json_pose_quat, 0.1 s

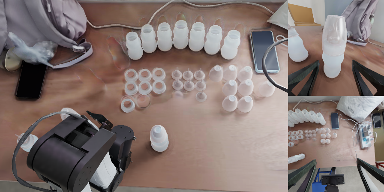R 274 -276 311, 43 1 -90, -3 -100 -3, 98. L 257 291 60, 62 76 -19, 78 -61 10, 80. Camera 3 9 839, 41 12 -91, 7 -99 -10
{"right": {"position": [0.274, -0.276, 0.311], "rotation": [0.011, -0.975, 0.017, -0.223], "gripper": 0.098}, "left": {"position": [0.257, 0.291, 0.060], "rotation": [0.243, -0.678, -0.366, -0.589], "gripper": 0.080}}

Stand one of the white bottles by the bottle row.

{"left": {"position": [0.261, 0.304, 0.049], "rotation": [0.328, -0.647, -0.368, -0.582]}}
